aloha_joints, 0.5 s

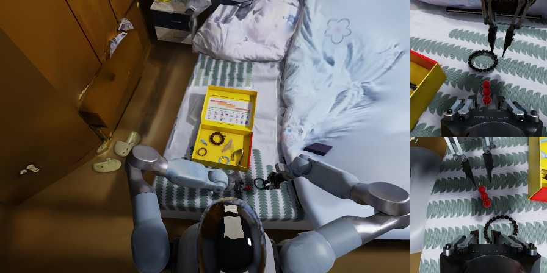R joints 40 25 -107 98 41 -7 -45, 359 -250 53, -8 44 -90, 100 -2 -9, 22. L joints -23 -70 89 -106 -90 26 -20, 358 -144 56, 17 -52 -84, -96 -29 -1, 31. Camera -14 37 1267, 50 3 -87, 2 -100 -2
[-0.402, -1.219, 1.553, -1.852, -1.564, 0.457, -0.357, 0.30, 0.700, 0.434, -1.864, 1.707, 0.708, -0.125, -0.781, 0.21]

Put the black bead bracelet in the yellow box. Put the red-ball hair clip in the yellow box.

[-0.398, -1.234, 1.576, -1.866, -1.590, 0.415, -0.413, 0.32, 0.660, 0.433, -1.830, 1.680, 0.694, -0.119, -0.790, 0.21]
